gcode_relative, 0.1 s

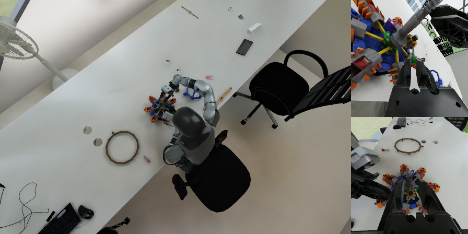R 329 -49 156, -3 87 -49, 100 4 0, 27. L 268 -66 97, 89 -29 -35, 5 -71 71, 9. Camera -76 196 1235, 23 -20 -95, -68 -74 -1

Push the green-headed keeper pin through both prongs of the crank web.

T1 G91 G1 X-0.5 Y1.8 Z-1.1 A0.0 B0.0 C0.0 S27.4
T2 G91 G1 X0.0 Y0.0 Z0.0 A0.0 B0.0 C0.0 S0.0
